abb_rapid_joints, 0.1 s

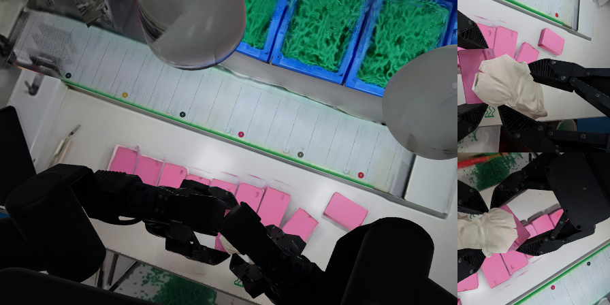R joints -35 -61 55 -146 -92 72 -35, 232 -101 108, 17 35 -92, 90 -44 0, 46. L joints -6 30 -53 -137 -22 66 -52, 242 -57 72, 6 -63 -77, -100 -10 0, 70. Camera 173 -80 998, 20 7 -98, 33 -94 0
T_ROB_R: MoveAbsJ [-35.0,-61.4,55.5,-145.9,-91.6,71.9,-35.1], vmax, fine, tool0;
T_ROB_R: g_MoveTo 45.8;
T_ROB_L: MoveAbsJ [-6.4,30.1,-53.4,-137.1,-21.7,66.2,-52.1], vmax, fine, tool0;
T_ROB_L: g_MoveTo 70.1;

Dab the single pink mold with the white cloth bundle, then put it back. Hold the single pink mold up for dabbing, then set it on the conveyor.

T_ROB_R: MoveAbsJ [-35.0,-61.3,55.6,-145.6,-91.9,71.8,-35.3], vmax, fine, tool0;
T_ROB_R: g_MoveTo 34.7;
T_ROB_L: MoveAbsJ [-6.4,30.1,-53.5,-137.2,-21.7,66.2,-52.1], vmax, fine, tool0;
T_ROB_L: g_MoveTo 29.5;
